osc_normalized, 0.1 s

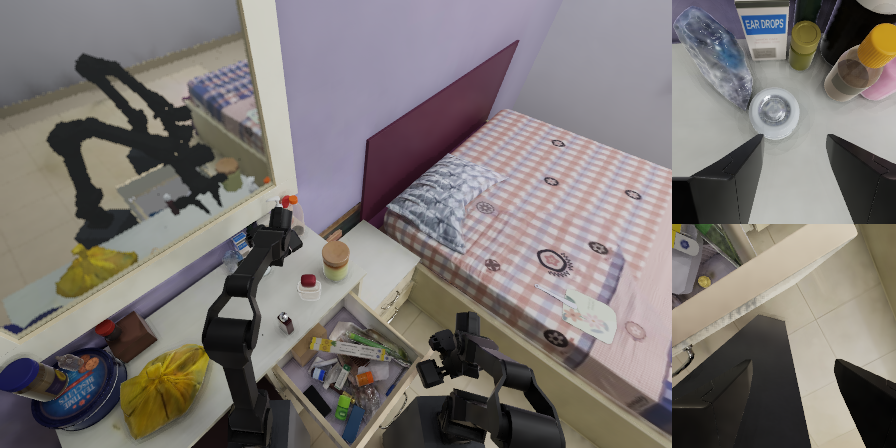R 141 -263 -51, 10 2 -100, 25 -97 1, 56. L 436 244 94, 41 33 -85, 63 -77 1, 42. Camera -97 46 885, 64 -1 -77, -2 -100 0

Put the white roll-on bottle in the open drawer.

[0.000, 0.000, 0.000, 0.000, 0.000, 0.000, -0.30, -0.004, 0.004, -0.001, 0.002, 0.005, -0.003, -0.01]
